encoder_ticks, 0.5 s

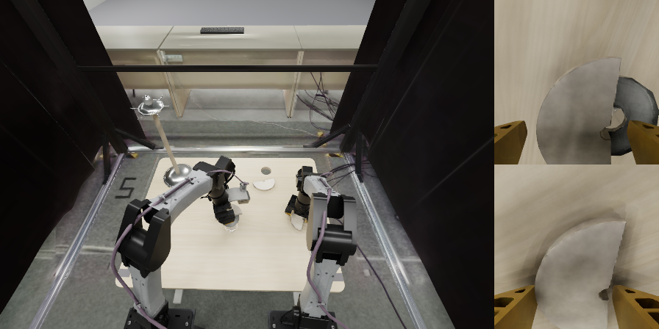R joints -6 117 79 -54 1 20, 363 -256 18, -2 0 -100, -43 -90 1, 55. L joints -25 113 90 -62 9 49, 350 31 94, 3 -18 -98, -96 -27 2, 75. Camera -43 -57 830, 64 2 -76, 2 -100 -1
1984,3384,2949,1439,2054,2277,55,1766,3331,3076,1346,2154,2605,75

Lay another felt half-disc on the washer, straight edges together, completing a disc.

1987,3301,2949,1410,2050,2254,13,1769,3275,3099,1325,2154,2604,76
